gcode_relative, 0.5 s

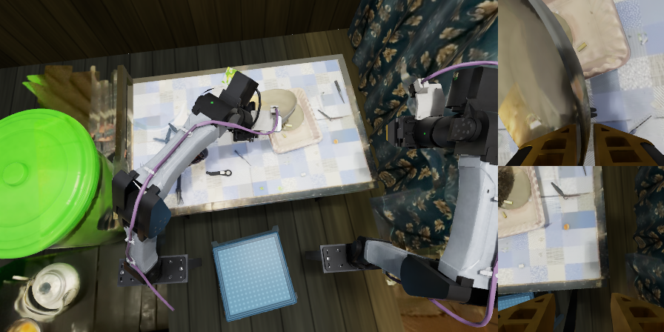R 276 -357 313, 46 0 -89, 0 -100 0, 34. L 383 -33 161, 21 -45 -87, -96 7 -27, 7. Camera 32 5 876, 31 -1 -95, -6 -100 -1

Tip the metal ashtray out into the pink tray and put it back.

T1 G91 G1 X0.0 Y0.0 Z0.0 A0.0 B0.0 C0.0 S34.8
T2 G91 G1 X32.9 Y54.3 Z-21.2 A10.9 B-7.8 C13.4 S0.0
